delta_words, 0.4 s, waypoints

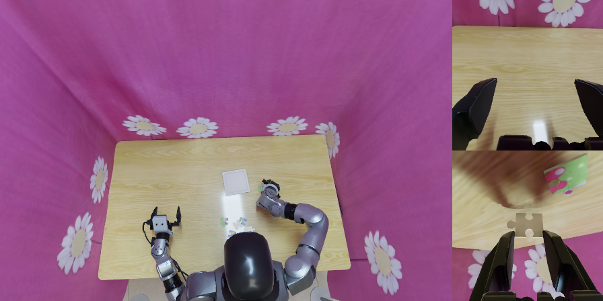R 193 1107 319, 28 77 57, -84 -9 54, 28. L -242 1051 197, 1 31 95, 100 -2 0, 82. Camera 1151, -1 92 39, 100 1 0

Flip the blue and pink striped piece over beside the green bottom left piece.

R right 3 down 4 away 13 tipaway 7 ccw 3 tipright 8 close 12 L right 0
